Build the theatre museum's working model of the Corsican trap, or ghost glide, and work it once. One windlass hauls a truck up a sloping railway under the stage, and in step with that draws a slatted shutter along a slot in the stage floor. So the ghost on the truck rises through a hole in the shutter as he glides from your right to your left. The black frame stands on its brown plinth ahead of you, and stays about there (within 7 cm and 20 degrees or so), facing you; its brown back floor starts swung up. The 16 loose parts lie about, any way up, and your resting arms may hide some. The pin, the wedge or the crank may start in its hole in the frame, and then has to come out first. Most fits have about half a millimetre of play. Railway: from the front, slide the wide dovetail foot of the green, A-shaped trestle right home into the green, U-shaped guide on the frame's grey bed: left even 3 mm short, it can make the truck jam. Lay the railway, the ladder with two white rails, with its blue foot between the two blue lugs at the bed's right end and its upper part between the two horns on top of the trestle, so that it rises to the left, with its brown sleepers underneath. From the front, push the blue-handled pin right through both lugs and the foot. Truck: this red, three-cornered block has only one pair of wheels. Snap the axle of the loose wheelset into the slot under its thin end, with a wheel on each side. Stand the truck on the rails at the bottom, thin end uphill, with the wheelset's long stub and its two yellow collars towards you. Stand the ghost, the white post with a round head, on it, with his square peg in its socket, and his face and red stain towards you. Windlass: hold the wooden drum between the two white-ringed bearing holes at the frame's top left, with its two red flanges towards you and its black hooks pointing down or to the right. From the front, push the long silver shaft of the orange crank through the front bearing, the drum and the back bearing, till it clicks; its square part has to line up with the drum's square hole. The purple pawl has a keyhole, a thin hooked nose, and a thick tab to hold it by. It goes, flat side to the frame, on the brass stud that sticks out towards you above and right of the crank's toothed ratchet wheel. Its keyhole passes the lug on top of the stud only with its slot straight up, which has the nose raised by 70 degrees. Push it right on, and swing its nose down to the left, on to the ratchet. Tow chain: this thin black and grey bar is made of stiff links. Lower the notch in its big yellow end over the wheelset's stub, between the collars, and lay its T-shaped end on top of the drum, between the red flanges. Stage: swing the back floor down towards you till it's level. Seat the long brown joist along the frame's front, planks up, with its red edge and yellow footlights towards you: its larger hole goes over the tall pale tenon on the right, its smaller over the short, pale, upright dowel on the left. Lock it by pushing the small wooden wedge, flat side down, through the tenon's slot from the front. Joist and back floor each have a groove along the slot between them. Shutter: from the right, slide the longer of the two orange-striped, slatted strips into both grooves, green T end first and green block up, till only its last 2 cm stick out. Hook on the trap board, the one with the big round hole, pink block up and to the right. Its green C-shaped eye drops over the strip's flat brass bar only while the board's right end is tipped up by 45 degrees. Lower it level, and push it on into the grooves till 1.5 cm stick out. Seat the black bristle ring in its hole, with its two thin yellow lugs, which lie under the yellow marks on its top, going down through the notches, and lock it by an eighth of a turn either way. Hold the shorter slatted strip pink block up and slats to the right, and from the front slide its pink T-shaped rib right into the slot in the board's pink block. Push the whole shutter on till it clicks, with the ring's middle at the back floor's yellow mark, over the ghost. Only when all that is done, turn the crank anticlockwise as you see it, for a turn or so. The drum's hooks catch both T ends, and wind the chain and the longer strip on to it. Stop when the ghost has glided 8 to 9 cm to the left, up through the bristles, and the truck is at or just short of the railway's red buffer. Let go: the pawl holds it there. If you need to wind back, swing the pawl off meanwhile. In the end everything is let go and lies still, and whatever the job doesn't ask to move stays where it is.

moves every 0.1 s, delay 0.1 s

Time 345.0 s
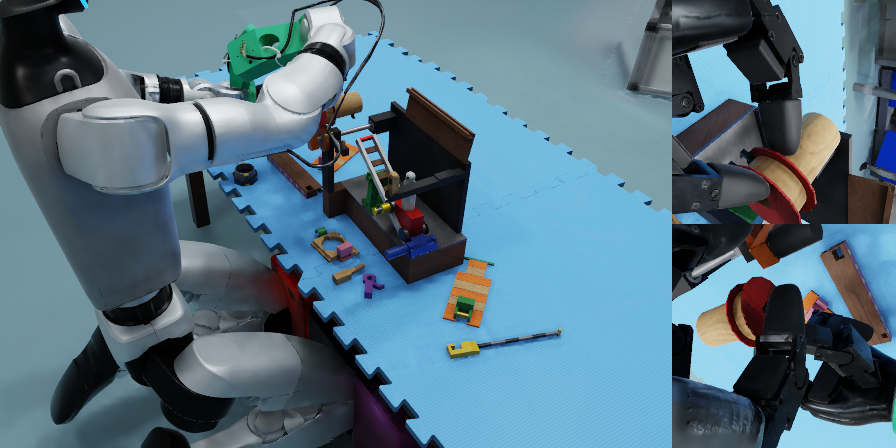C538 R495614461512597477454526585032e491583408 L499621481560478423421496439017e423610471

R503509497
R503508498
R503507498499500499489
R503506498499500499489
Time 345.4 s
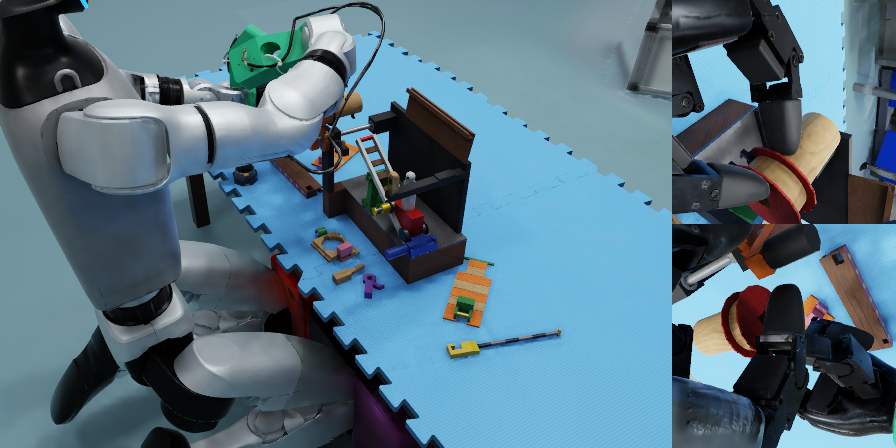C538 R496616461512597477455526585030e492585407 L499621481560478423421496439017e423610471

R502506498499500499491
R501505498
R501505498499501500480
R501503499499500500480
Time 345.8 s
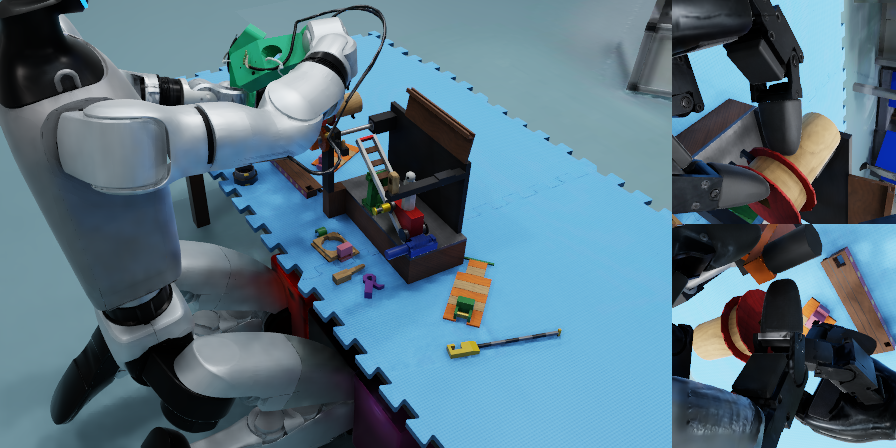C538 R496617460513596477455526585018e492585407 L499621481560478423421496439017e423610471

R502503499499500499488
R502503499499501499491
R502503499500501500491
R502502499500501500491
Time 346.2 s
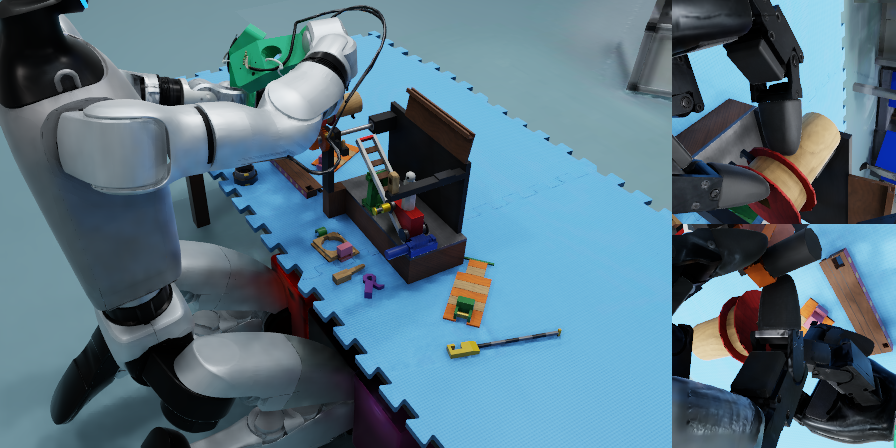C538 R496617460513596477454527585013e492585407 L499621481560478423421496439017e423610471

R502502499
R501502499
R501502499
R501502499
R501502499
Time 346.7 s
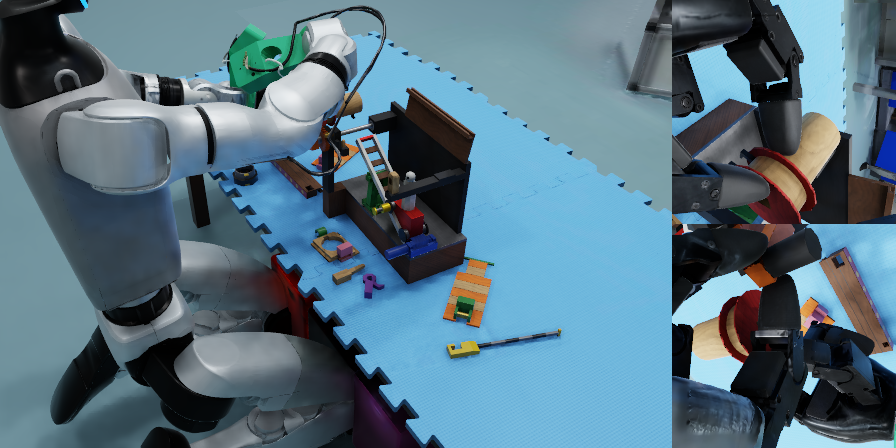C538 R496617460513596477454526585013e492585407 L499621481560478423421496439017e423610471

R501502499
R501502499
R501502499
R501502499
R501502499
R501502499
R501502499
R501502499
R499501498501500501491
R498501497502500501491
R496500496503500502491
R495500496503500502491
